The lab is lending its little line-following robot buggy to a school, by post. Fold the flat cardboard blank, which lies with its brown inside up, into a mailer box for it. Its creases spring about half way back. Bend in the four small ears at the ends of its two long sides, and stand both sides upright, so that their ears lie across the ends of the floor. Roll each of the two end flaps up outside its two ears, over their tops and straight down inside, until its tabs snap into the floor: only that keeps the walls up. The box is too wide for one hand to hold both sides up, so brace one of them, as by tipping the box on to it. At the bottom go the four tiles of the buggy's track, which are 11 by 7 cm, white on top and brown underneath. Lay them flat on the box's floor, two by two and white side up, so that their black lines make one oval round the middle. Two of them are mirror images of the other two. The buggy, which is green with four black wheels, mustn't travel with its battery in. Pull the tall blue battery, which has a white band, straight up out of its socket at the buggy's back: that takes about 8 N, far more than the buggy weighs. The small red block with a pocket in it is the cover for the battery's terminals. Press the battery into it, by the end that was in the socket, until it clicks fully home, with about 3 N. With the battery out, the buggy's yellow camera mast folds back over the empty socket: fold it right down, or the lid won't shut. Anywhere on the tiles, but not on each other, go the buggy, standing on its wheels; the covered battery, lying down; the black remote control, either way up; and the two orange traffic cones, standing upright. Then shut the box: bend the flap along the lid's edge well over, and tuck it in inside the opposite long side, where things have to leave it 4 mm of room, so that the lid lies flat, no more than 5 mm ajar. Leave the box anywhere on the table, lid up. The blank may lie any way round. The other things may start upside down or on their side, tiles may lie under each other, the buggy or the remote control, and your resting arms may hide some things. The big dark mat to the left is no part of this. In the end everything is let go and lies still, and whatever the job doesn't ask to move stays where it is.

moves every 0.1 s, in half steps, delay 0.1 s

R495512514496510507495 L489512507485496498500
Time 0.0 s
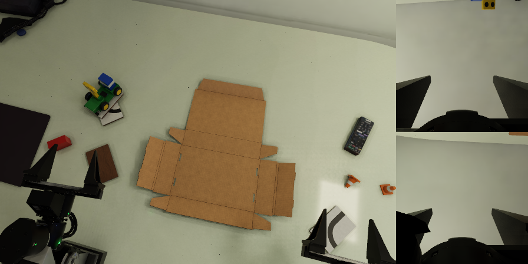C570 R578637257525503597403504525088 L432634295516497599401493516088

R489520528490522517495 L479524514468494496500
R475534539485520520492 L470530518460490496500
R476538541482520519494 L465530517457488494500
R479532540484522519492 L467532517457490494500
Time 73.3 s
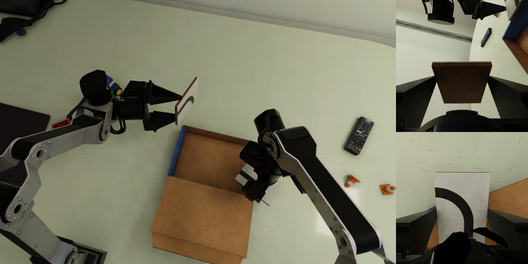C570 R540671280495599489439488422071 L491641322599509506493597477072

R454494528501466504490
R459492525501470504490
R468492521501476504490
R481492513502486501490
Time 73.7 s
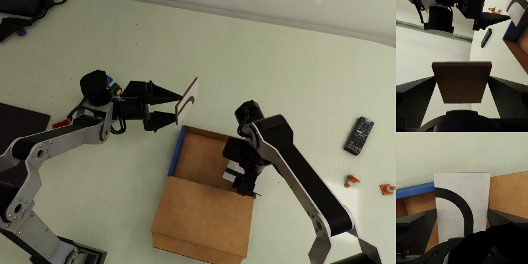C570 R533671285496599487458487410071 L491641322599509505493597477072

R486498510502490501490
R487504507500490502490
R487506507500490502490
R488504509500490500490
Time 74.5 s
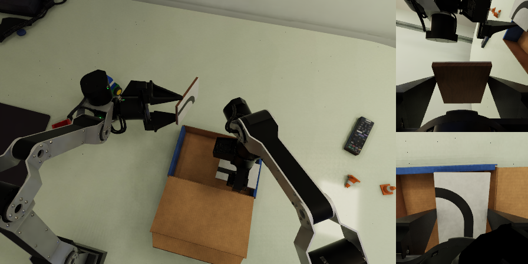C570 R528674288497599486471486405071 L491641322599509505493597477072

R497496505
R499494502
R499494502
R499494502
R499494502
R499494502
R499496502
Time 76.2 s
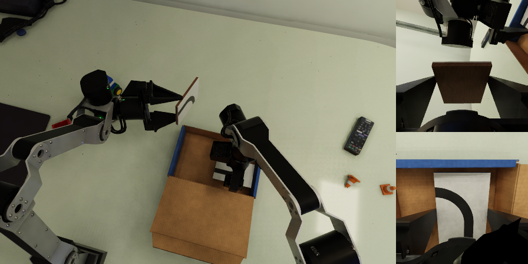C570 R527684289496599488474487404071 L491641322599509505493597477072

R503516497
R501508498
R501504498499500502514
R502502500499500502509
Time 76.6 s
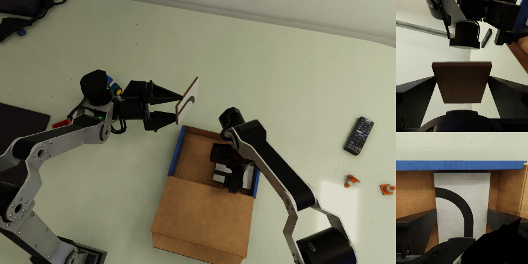C570 R527687289496599487474487404072 L491641322599509505493597477072

R504502499500500502506
hold
hold
hold
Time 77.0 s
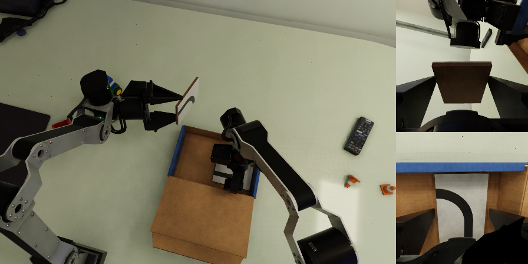C570 R527688289496599487474486404080 L491641322599509505493597477072

R499500494500500500487
R497502486500500500487
R496502483500500500481
R495502481498500500487
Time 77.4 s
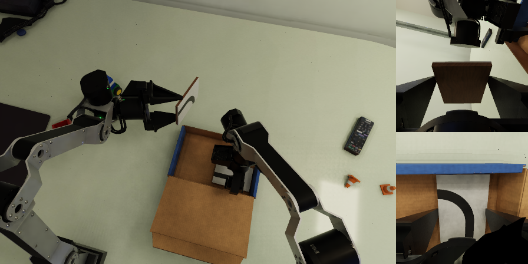C570 R527688288495599487474487404066 L491641322599509505493597477072

R495502487498500500492
R496502493
R499470502
R501440510
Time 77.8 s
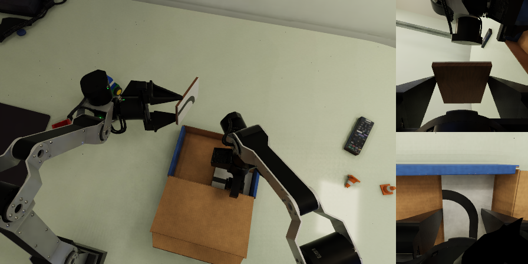C570 R527688286495599486474485405056 L491641322599509505493597477072

R496428524512496505500
R490434534524490512500
R491450529529486515506
R492460525531484517506
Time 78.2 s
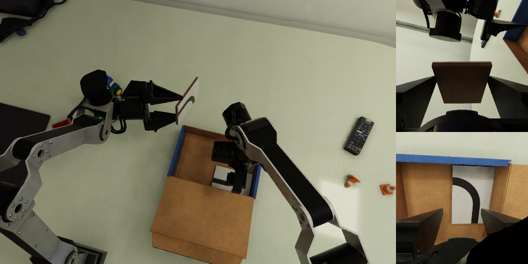C570 R526676290491599495479493402057 L491641322599509505493597477072

R490470519531484517507
R491474521531486517500
R489474521532484519506
R489476523531484517500
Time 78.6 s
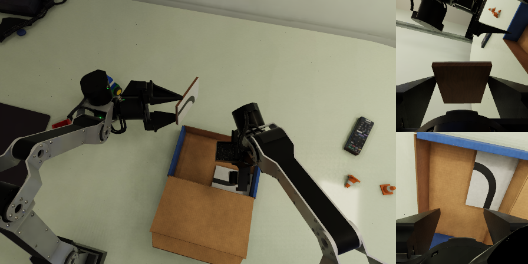C570 R523669296478596515491514401065 L491641322599509505493597477072

R489476523531484517506
R488476524529484517500
R488476524529484517505
R488476524531484517500
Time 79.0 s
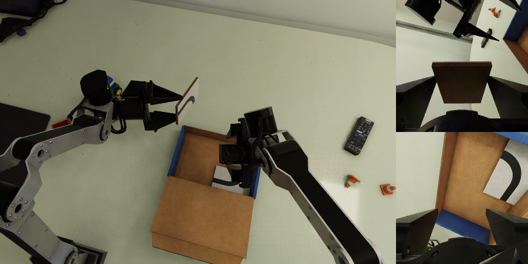C570 R520664301463587532500534406071 L491641322599509505493597477072

R488476524531484517506
R488478524529486517500
R488478524529486517506
R489478523531484517500
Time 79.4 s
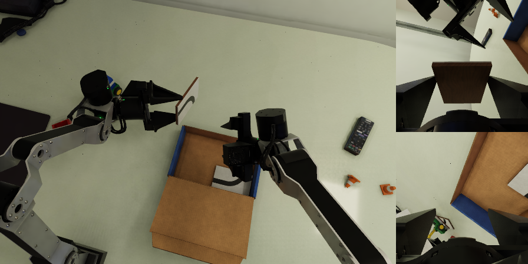C570 R517659307448573545504554416078 L491641322599509505493597477072

R489478523531484517506
R488478524529484517500
R486478524529484517505
R488482526529484517500
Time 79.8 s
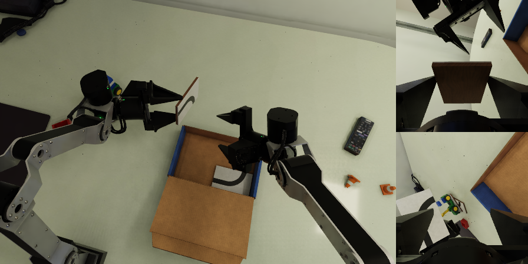C570 R514652312434554552505572431084 L491641322599509505493597477072

R488484524529484517500
R488484526529484517500
R486484524529484517500
R486484526529484517500
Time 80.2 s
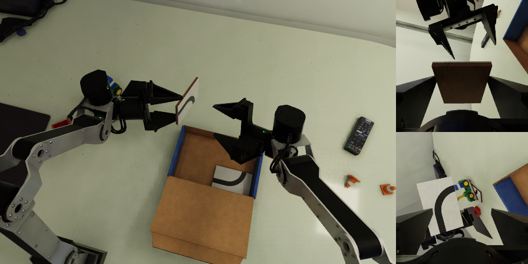C570 R511647317422534553502586449086 L491641322599509505493597477072

R482484527531484517500
R482486527529486515500
R488494518517490510500
R489498515510494506500
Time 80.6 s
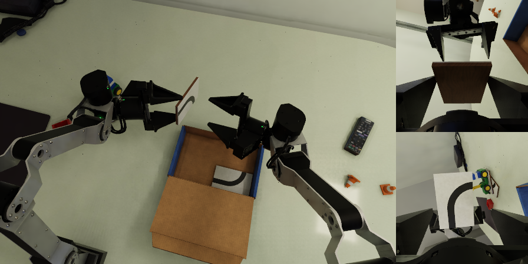C570 R507644321414515549497594467086 L491641322599509505493597477072

R487496514508496506500
R485496512507496504500
R484500510505498503500
R482498509505496505500
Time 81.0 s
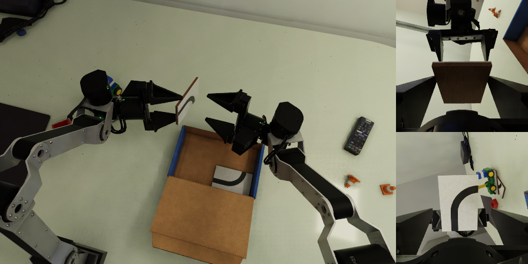C570 R506643324412509548495596472086 L491641322599509505493597477072

R484496508507496504500
R486498510507496502500
R489498507
R492500502
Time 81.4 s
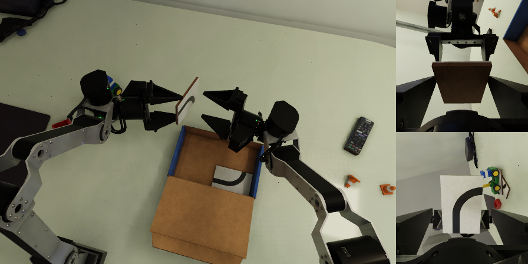C570 R504643326411506546494597476086 L491641322599509505493597477072

R496500501
R496500499
R496502499
R496502499
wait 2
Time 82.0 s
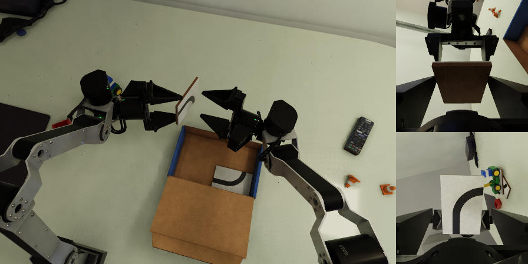C570 R503643326411505546494597476086 L491641322599509505493597477072

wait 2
R485500508
R474502513
R471502516
R477504514
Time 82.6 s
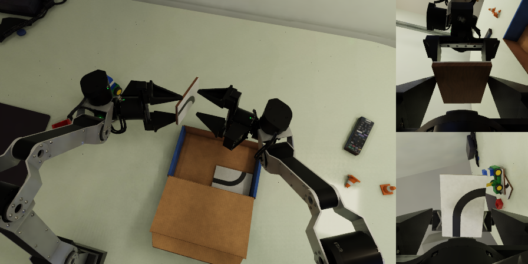C570 R500642327411505545493597477086 L491641322599509505493597477072

R483502513
R489502507
R491502506
R492504508
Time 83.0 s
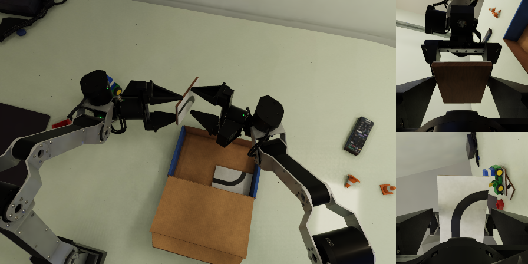C570 R496642329411504545493597477086 L491641322599509505493597477072

R488504509
R488502509
R491502506
R497502503
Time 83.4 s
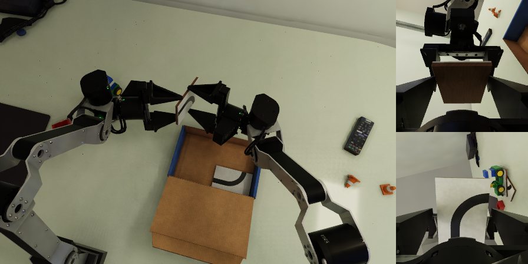C570 R494643330411505545493597477086 L491641322599509505493597477072

hold
R500502502498502500468
R500502502498502500468
R500502502500500500480
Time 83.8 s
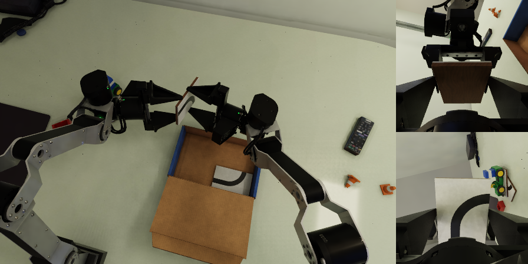C570 R494643330411505545493597477073 L491641322599509505493597477072

R500500502500500500483
R500500500500500500483
R500500500500500500483
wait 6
L500500500500500500517
L500502500500500500517
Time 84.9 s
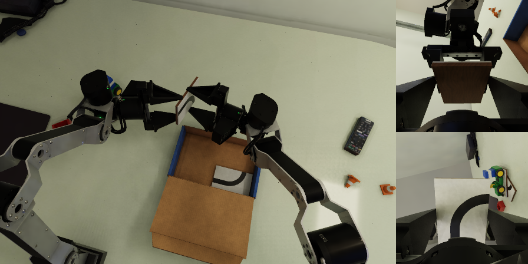C570 R494643330411505545493597477072 L491641322599509505493597477073

L500500500500500500514
hold
hold
hold
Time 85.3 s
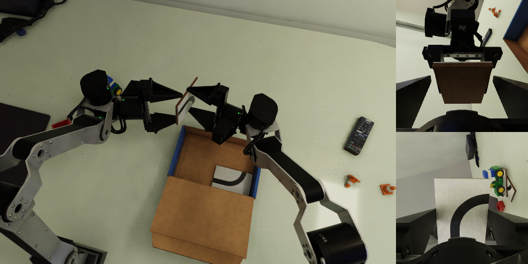C570 R494643330411505545493597476072 L491641322599509505493597477087

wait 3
L469500500
L440498499
L446496506
R524502488498502499490 L454494514499490513500
R547504475 L456498515498486525500
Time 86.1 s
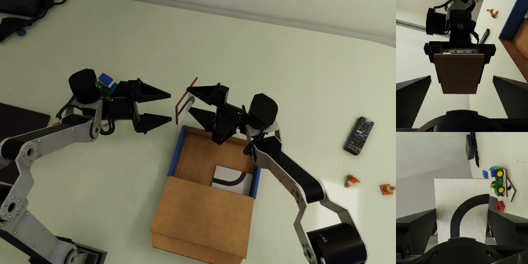C570 R494643330411505545493597476072 L484642322599510505491597475087

R550508471485510491490 L451496525496480534492
R542514477476518486490 L450490529499478535492
R526512473471520483490 L456490530498480533490
R524514473473520482490 L460496531500480533494
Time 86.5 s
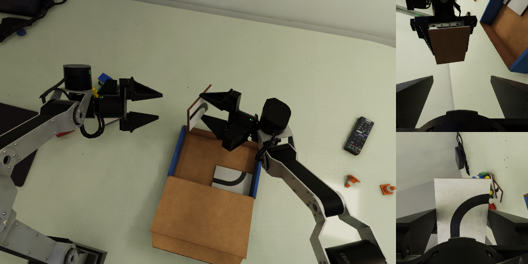C570 R503646326416517552497594465072 L476645326593533515473591470080

R524518471473518482490 L461500533501480535492
R524518473473518484490 L463500532501482535495
R524518473473518484490 L463498532501482535493
R522518474473518482490 L463500532501480535495
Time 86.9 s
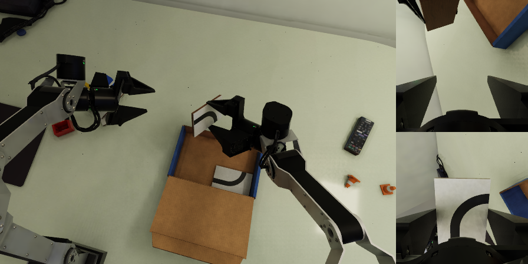C570 R508650322427537558502585447072 L468648332580555525456581462071

R522518474473520482490 L465500532501482535492
R522518474473520484490 L464500530500482533494
R522516474471518485490 L468502529498482533492
R523518476471518485490 L468508529496482534494
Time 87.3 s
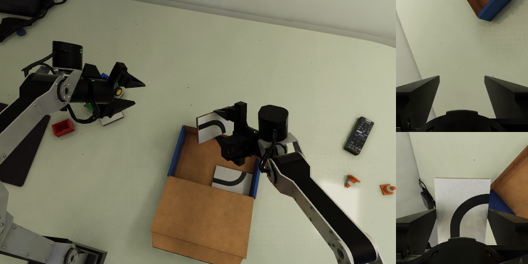C570 R513655316441557557503572431072 L460649338560572534443569455062

R521516478473520484490 L468512529496482534492
R520512480475520484490 L468516529494482534495
R519514479475518484490 L468516529494482534492
R522514480473518484490 L469516531494482534494
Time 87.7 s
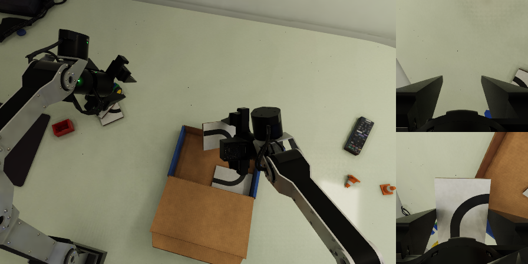C570 R518660311457575551500556417072 L453652343536585538434552445053

R522514480473520484490 L469516531494482534493
R520516480473520484490 L469518531494482534495
R519520479473518484490 L469518531494484534500
R522520480473518482490 L468518529494484534500
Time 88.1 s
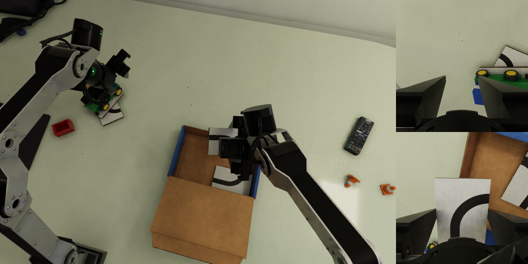C570 R523664306473587540493540409072 L446654349509592539432534435045

R522520480473520482490 L470520528494482534500
R520520480473520484490 L470520528494482534500
R520520480473518484490 L470522528494482534500
R517520485476516486490 L473522525495484530500
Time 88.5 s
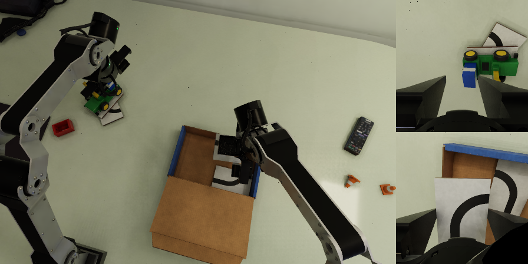C570 R528668301489596525484523404072 L439657354482592535435516426045

R510514491483510490490 L484518519497490521500
R507514494488508493490 L487518514498494515500
R505514495492506494490 L488516511497494511500
R503512497493506496490 L488516509496494509500
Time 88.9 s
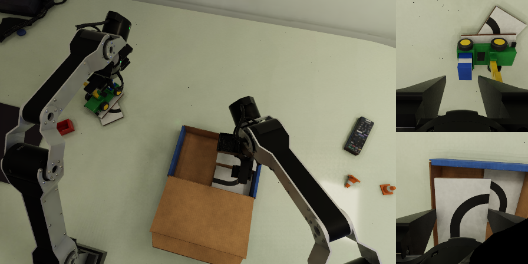C570 R531671299497599514478513403072 L435659358467589532439506421045

R503512495493506496490 L489516507498496509500
R505512497493504498490 L489514507498496509500
R505512497493504498490 L489514507498496509500
R505512495493504496490 L489514507498496509500
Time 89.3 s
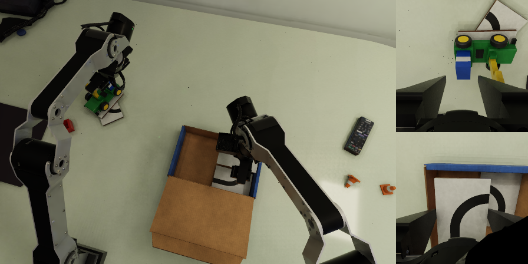C570 R531673298500600510475509404072 L433662359461587530441502419045

R501508498 L493510504500496506500
L496506501
hold
hold
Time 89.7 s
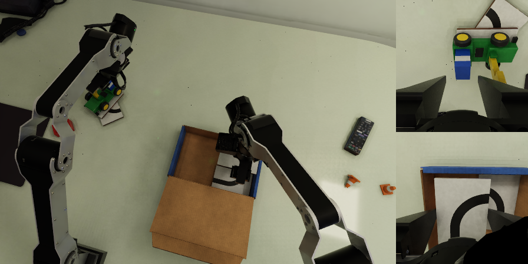C570 R532675298502600507474507404072 L432663360458586529442500418045

hold
R502522500 L489522507
R502544500 L481542513
R503558497 L475552515498498500500
R504558493 L470554512496496501500
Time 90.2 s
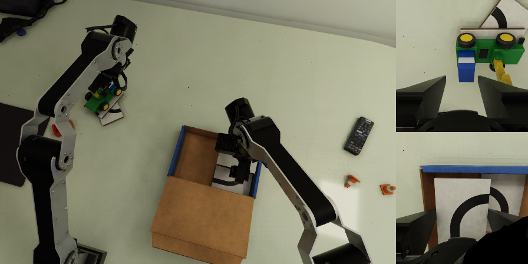C570 R531679299502600508474508404072 L431666362458585531442501418045

R503542495 L474542511
R503530497 L481532507
R502516500 L488520503
R502506500 L492508502
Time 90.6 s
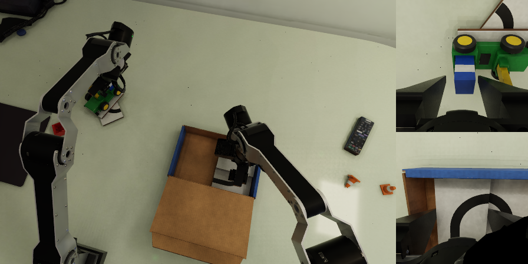C570 R532686298502600507474507404072 L428673363457586529444500417045

R502502500500500502514 L494504501498500500466
R502502500500500502508 L494502501498500500466
R500502500500500500506 L494502500498500500478
L496502499500500500484
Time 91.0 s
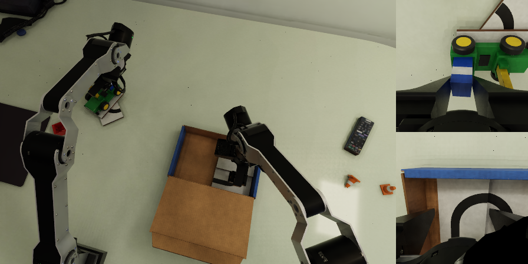C570 R532687298502600507474507404080 L428674363457586529444499417027

L496502499500500500484
L496500501500500500484
R503500505500500500487
R503500512500500500487
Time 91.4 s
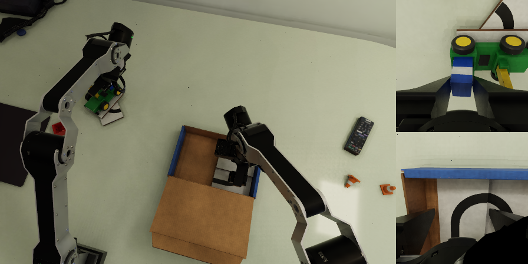C570 R532687298502600507474507404078 L427674364457586529443499418027

R504502517500500500481
R505502519500500500487
R505500513500500500492 L499476490
R503500505 L501450481500498500490
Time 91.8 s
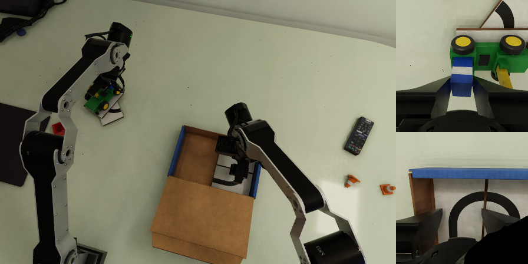C570 R532687300502600507473507404057 L427674364457586529443499418027

R501478498 L505454453500492500490
R500456494 L508460436504486499490
R499444496 L509466430506486500490
R504446499509508504500 L515472428504486501490
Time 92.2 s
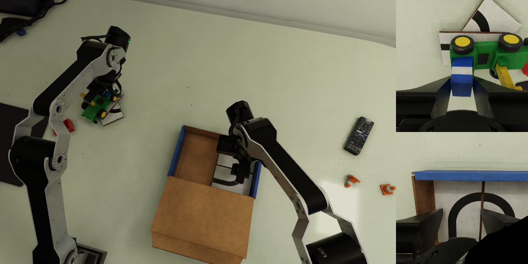C570 R533683299502600505473506404056 L426671354455587522450497413027

R513456495512516505500 L514476426504486501490
R520462489512518505500 L513478429504486501490
R528472487514520505500 L512480425504486501490
R530480486514522505500 L510482425504486501490
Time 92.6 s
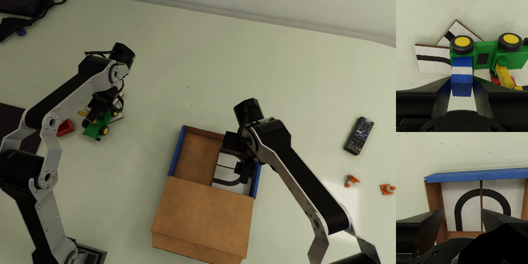C570 R535674299500599513464513407056 L427671340453587517461497408027

R531484484514522505500 L510482427504488501490
R533490485514522505500 L510484425504488501490
R535492485514522505500 L509484423504486501490
R537494484513520503500 L510484425502488501490
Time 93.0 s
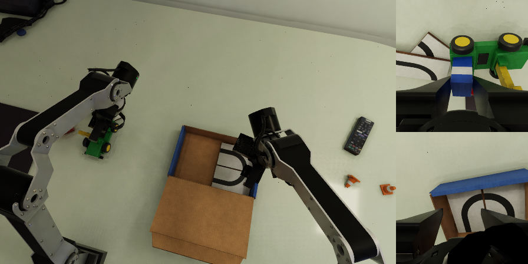C570 R541671296499597523450520416056 L428671326451586513471498404027

R537494482514522505500 L509496430502488501490
R539496482516524504500 L511508429504488501490
R535498483514522505500 L509512438502490500490
R540500479514524505500 L508502465
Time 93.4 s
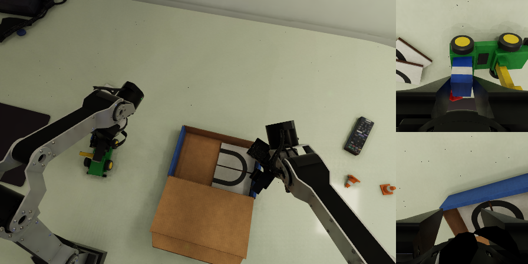C570 R547670294500594533437526427056 L429673312449586507481498402027

R548500479518530506500 L506492492
R554500476520532507500 L507486502506502499490
R553502474520532507500 L507488504506502499490
R553502474520532507495 L507488504
